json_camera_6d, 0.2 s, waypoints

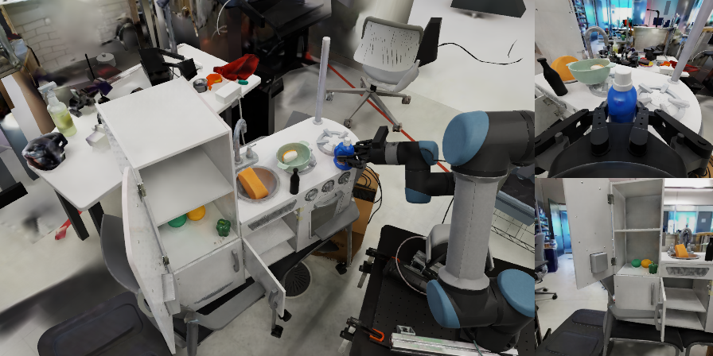R 268 -83 1414, -81 -2 59, 46 -65 60, 41. Camera 1312, 0 -68 -74
{"arm": {"position": [0.268, -0.083, 1.414], "rotation": [-0.372, -0.760, -0.533, 0.461, -0.650, 0.605], "gripper": 0.041}}

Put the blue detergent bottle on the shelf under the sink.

{"arm": {"position": [0.273, -0.095, 1.390], "rotation": [-0.366, -0.768, -0.526, 0.487, -0.640, 0.595], "gripper": 0.002}}
